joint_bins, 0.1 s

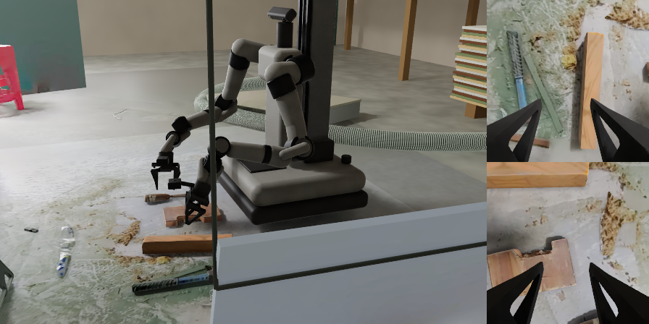R joints -10 23 -35 -102 -24 46 -55, 505 -19 146, 15 45 -88, 95 -32 0, 61. L joints 11 27 6 -121 -7 75 -34, 491 292 162, 43 -9 -90, -23 -97 -1, 67. Torso joints 22. Base. Camera 809 1717 882, -32 -88 -34, -94 34 0

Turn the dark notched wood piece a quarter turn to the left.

done
